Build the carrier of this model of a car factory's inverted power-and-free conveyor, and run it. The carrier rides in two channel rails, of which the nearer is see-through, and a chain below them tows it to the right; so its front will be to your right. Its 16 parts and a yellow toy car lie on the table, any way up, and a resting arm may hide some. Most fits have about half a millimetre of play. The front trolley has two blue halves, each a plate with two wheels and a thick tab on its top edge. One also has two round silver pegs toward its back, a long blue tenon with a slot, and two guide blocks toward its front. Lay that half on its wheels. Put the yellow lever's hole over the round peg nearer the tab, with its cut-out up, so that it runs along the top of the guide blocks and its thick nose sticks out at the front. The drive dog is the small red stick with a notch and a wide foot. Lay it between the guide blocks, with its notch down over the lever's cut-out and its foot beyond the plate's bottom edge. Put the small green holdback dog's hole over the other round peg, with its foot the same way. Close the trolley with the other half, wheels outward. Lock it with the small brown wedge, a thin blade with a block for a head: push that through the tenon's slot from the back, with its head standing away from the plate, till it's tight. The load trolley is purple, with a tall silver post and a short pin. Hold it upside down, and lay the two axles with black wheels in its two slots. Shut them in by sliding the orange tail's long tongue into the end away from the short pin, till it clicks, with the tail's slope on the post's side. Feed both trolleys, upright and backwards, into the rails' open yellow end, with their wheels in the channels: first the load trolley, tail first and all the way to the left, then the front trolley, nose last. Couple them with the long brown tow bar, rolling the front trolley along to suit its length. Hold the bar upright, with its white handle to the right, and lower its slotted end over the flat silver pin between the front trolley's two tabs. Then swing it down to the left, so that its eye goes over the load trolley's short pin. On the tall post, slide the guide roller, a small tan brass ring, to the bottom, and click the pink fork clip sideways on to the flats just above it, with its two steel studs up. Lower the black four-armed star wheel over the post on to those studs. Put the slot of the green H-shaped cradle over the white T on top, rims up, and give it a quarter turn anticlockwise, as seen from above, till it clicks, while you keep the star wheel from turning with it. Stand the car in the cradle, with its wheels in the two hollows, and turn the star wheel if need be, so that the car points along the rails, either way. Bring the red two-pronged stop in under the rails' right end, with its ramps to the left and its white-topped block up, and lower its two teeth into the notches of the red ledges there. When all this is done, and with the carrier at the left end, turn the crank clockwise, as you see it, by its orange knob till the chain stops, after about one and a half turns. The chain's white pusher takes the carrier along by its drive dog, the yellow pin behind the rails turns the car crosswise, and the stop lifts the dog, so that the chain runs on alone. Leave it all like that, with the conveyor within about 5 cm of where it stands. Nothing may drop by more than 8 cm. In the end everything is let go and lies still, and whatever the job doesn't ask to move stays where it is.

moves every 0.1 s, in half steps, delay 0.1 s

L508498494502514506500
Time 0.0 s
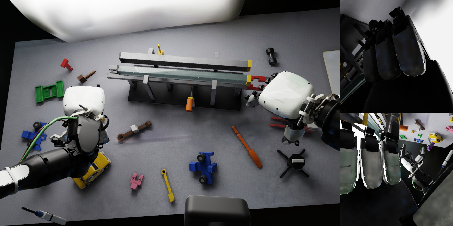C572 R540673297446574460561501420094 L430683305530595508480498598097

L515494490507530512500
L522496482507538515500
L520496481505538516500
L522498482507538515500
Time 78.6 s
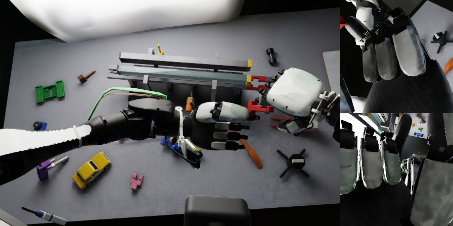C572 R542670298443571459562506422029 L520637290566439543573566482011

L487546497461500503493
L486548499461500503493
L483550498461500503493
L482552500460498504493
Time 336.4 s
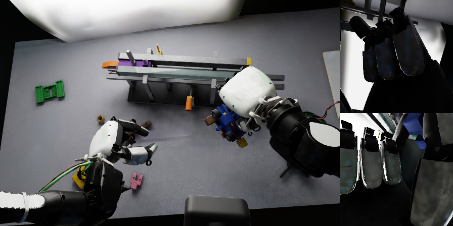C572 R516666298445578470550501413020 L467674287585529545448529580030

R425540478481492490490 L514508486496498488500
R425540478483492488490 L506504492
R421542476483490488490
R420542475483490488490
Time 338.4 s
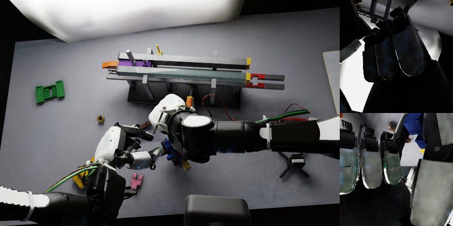C572 R484688289467576444551464422020 L469675285586526545449533579030

hold
hold
hold
hold
hold
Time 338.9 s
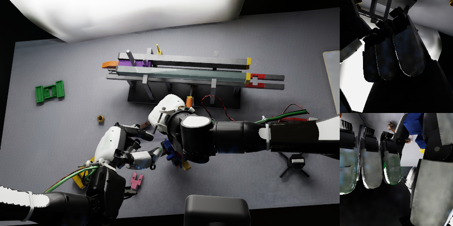C572 R484688289467576444551465422020 L469675285586526545449533579030

L511518501
L520532502503500500500
L527538499
L523536497500502497500
L514522499
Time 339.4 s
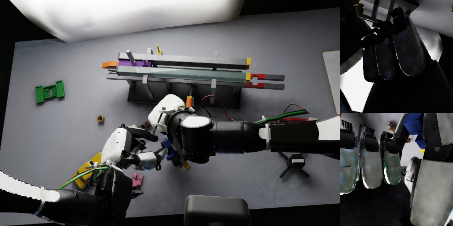C572 R484688289467576444551465422020 L473681285586525545449532580030

L511518501
L513514503
L514516501
L515514503
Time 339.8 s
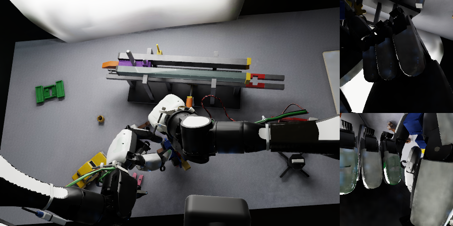C572 R484688289467576444551465422020 L474683285586525544449532580030

L510510502
L510508502
L510510502
L510508502
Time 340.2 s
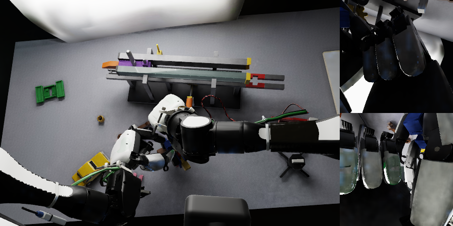C572 R484688289467576444551465422020 L476685286586525545449532580030

L507506502502500499472
L504502502502498499472
L501500502500500500484
L503500500500500500484
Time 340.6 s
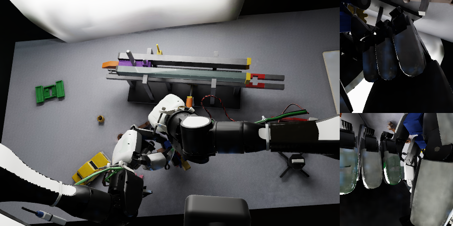C572 R484688289467576444551465422020 L476686286586524545449532580020

L501500502500500500484
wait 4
R498498501499500498514
R498498501499500498513
R498498501500500500510
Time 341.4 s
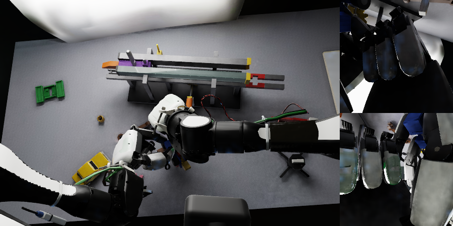C572 R484688289467576444551464422022 L476686286586525545449532580020

R500500500500500500506
R502502499499500498505
R503502500499500498505
hold
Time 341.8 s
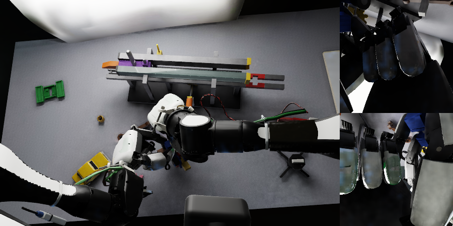C572 R483688289466576444551464422023 L476686286586525545449532580020

hold
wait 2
R501496504503502497500
R502492509503502495500
R499492506503500495474
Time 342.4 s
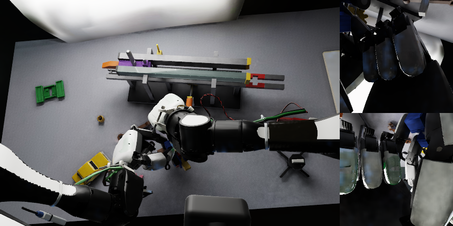C572 R484688289468577445549464421024 L476686286586525545449532580020

R497494503502500499474
R497498500501500502482
R497498500501500502482
R498498501500500500482
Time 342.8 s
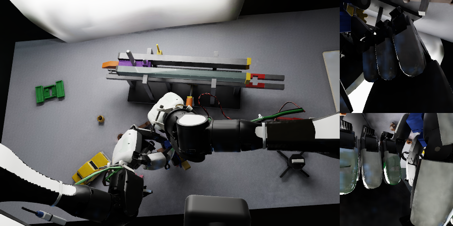C572 R484687290468577445549464421021 L476686286586524545449532580020

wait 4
L500500500500500500515
L502500499500500500515
L500500500500500500511
L500500500500500500507
L500502500500500500506
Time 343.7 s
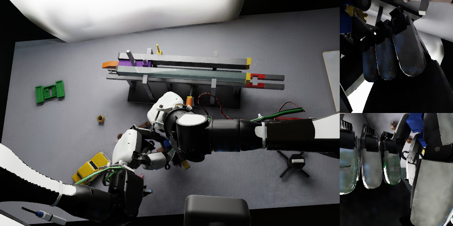C572 R484687290468577445549464421021 L476686286586524545449532580025

L500500500500500500505
hold
L491488495
L482476494
L462454492
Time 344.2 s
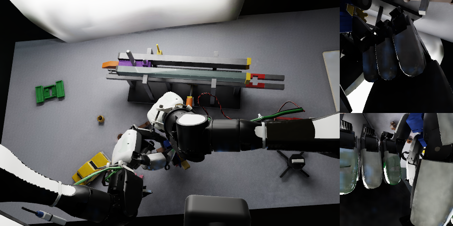C572 R484687290468577445549463421021 L475684286586524545449532580025

L447436492
L461454496
L476480502
L494498499
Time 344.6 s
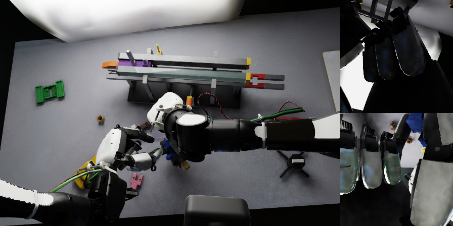C572 R484687290468577445549464421021 L469676285586524546449531580026

hold
hold
hold
R526494487499500508490
R548488474495500517490
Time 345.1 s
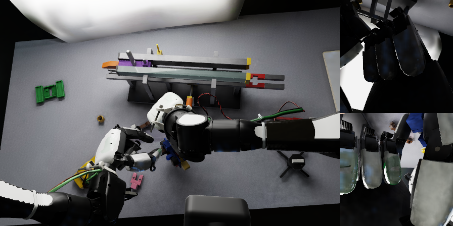C572 R484686289467577445550465421021 L468676285586524545449532580026

R573482469494502521490
R585478477495508522490
R580478484496508521490
R581478486498510520490
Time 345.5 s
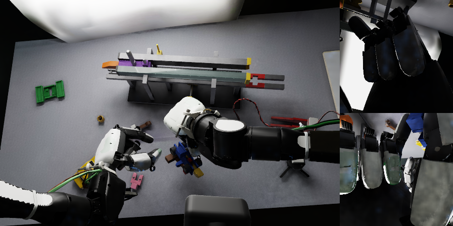C572 R496683284456569443554470422021 L468676285586524545449532580026

R584476486499514521490
R578478485500514518490
R582478490503512516490
R583476491503512516490
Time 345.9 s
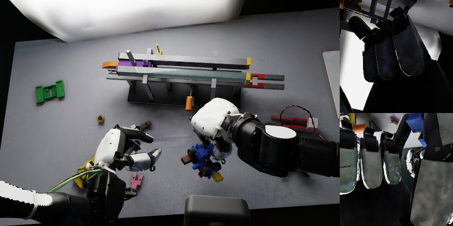C572 R508678281444562446553478418021 L468676285586524545449532580026

R581476491503512516490
R585476500507510512490
R586476505512506508490
R582476506512504506490
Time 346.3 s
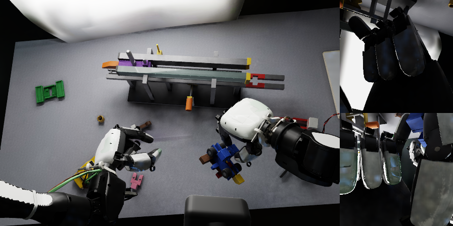C572 R521674280436559451553487416021 L468676285586524545449532580026

R579478515515498503490
R577478525517490502490
R570482528516490500490
R564484538517482496490
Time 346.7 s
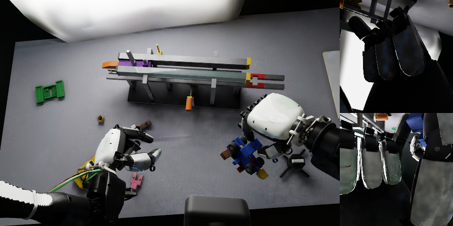C572 R534670284438563454558497419021 L468676285586524545449532580026

R552482545522474498490
R543484556524470498490
R535486556522468498490
R528490560520466496490
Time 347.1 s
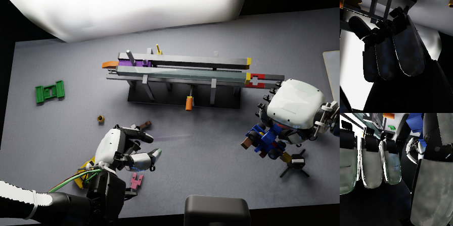C572 R544668293451573452574505433021 L468676285586524545449532580026

R518488563522466498490
R512490568523468497490
R506492570522468495490
R502494576521468494490
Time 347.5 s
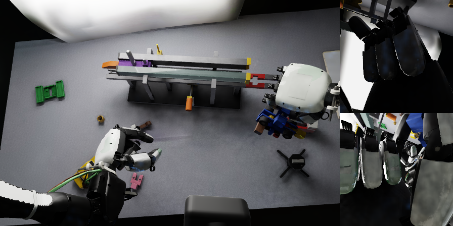C572 R549667304467582454587509452021 L468676285586524545449532580026

R499494581519466492490
R493494583518468490490
R488494580516472492490
R482494564512478493490
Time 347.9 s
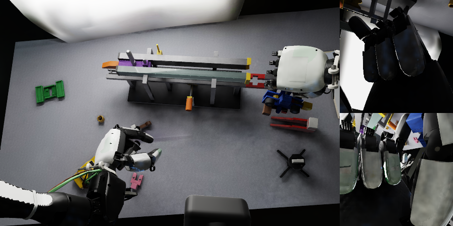C572 R551667320485591460596504474021 L468676285586524545449532580026

R480496552508484494490
R480496545505488496490
R482496538505490496490
R485498533502492496490
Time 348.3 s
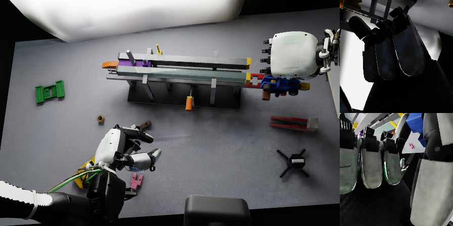C572 R549668327492593463598501481021 L468676285586524545449532580026

R486498524502492496490
R486498521502494499490
R488496517502496499490
R491498515502496499490
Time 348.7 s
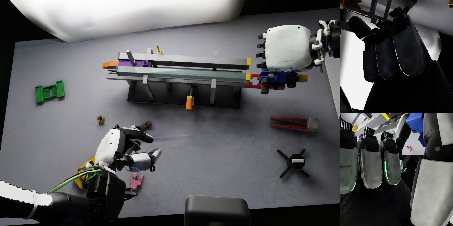C572 R548668331496593464599498484021 L468676285586524545449532580026

R491498515
R491498515502496499490
R494498512
R492496506
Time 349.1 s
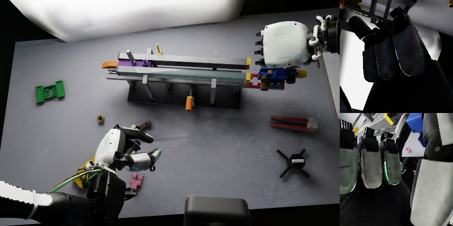C572 R548668333499593464599496486021 L468676285586524545449532580026

R494496502
R496496501
R497498500
R496498501
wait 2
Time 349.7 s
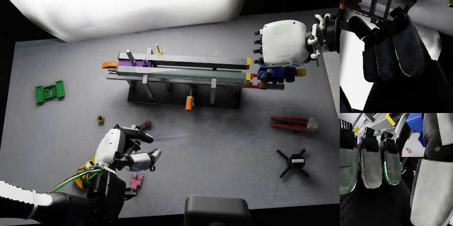C572 R547668334499593464599496487021 L468676285586524545449532580026

hold
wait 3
R502504496498500501490
R505506493497502503490
R505508493
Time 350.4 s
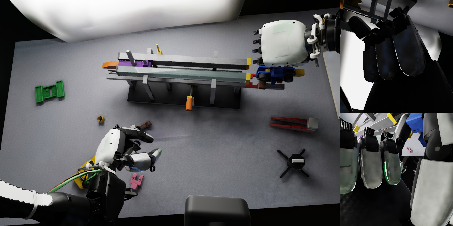C572 R546668333497593464599498487021 L468676285586524545449532580026

R505506496
R504504499
R503502500
hold
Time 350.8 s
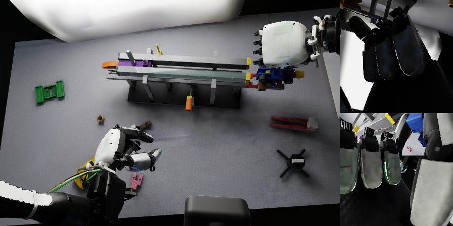C572 R547668333497593463599498486021 L468676285586524545449532580026

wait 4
R502498499
R503496497500498497490
R502496499
R497496500
R496496498
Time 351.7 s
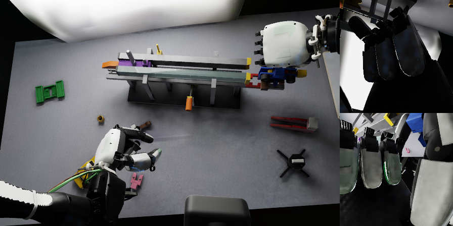C572 R548668333499593464599496487021 L468676285586524545449532580026

R496498498
R496498498
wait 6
R494500502
R490500503
R487500503
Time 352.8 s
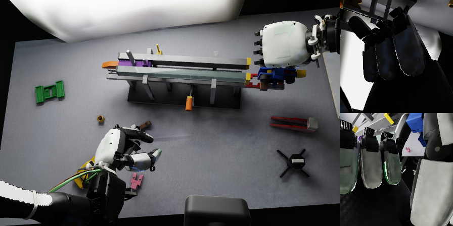C572 R547668333498593463599497487021 L468676285586524545449532580026

R485502504
R484502503
R484502503
R486502501
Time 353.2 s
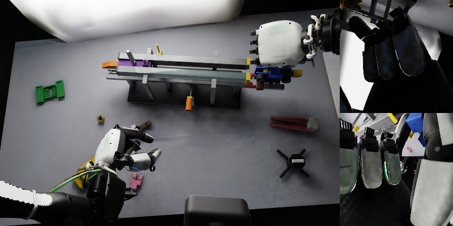C572 R545668333498593463599497487021 L468676285586524545449532580026

R491500502
R490500503
R488500504
R484500503
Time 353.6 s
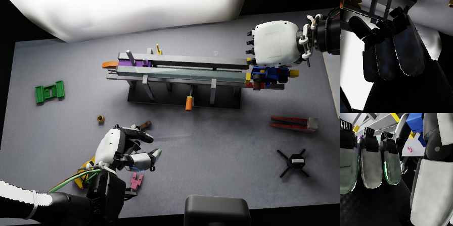C572 R543668334498593463599497487021 L468676285586524545449532580026

R488500502
R488500502
R490502503
R487500503
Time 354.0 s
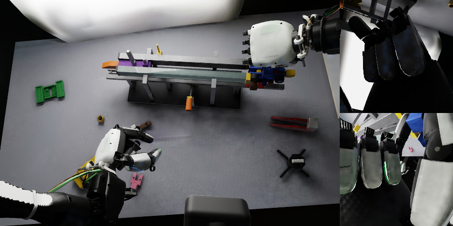C572 R541668334498593463599497487021 L468676285586524545449532580026

R490500503
R488500502
R488500502
R487500503
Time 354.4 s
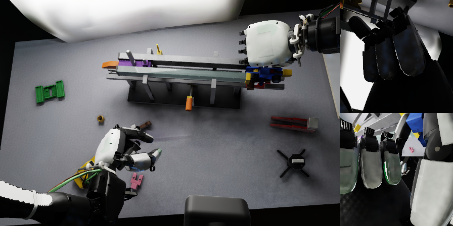C572 R539668334498593463599497486021 L468676285586524545449532580026

R490500503
R488502502
R487500503
R484500503
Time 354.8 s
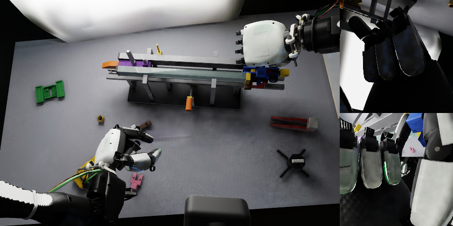C572 R537668334499593463599496487021 L468676285586524545449532580026

R487500503
R486498501
R486498501
R483498504
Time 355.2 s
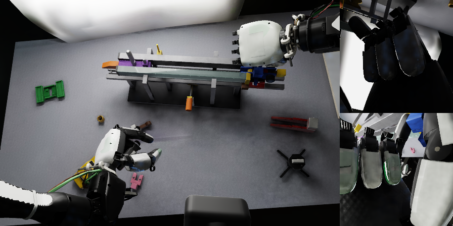C572 R535668334499593463599496487021 L468676285586524545449532580026

R487498503
R487498503
R486498501
R484498503
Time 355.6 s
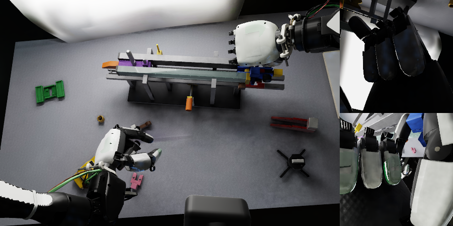C572 R533668335499593463599496487020 L468676285586524545449532580026

R487498503
R487498503
R486498501
R484498503
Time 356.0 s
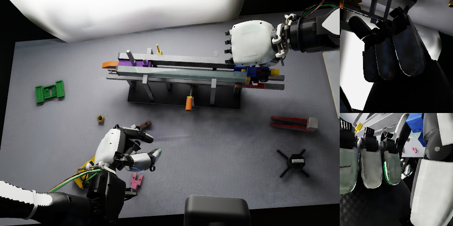C572 R531668335499593463599496487020 L468676285586524545449532580026

R487498503
R487498503
R486498501
R484498503
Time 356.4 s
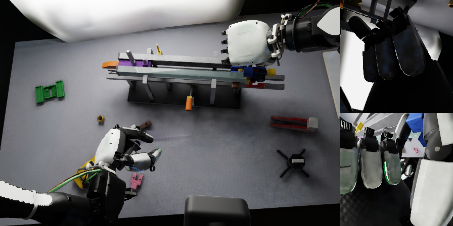C572 R529668335499593463599496487020 L468676285586524545449532580026

R487498503
R487498503
R486498501
R484498503
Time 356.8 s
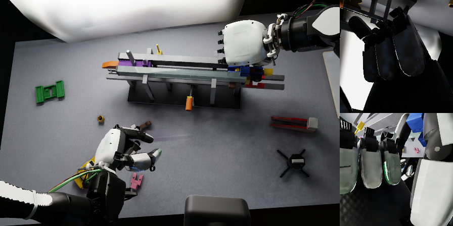C572 R527668335499593463599496487020 L468676285586524545449532580026

R487498503
R487498503
R486498501
R484498503
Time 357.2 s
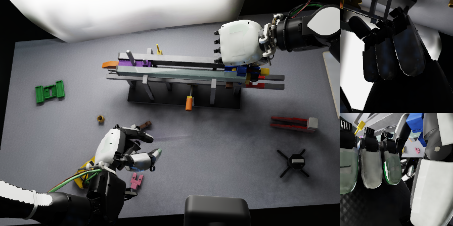C572 R525668336499593463599496487020 L468676285586524545449532580026

R487498503
R487498503
R487498506
R487498506
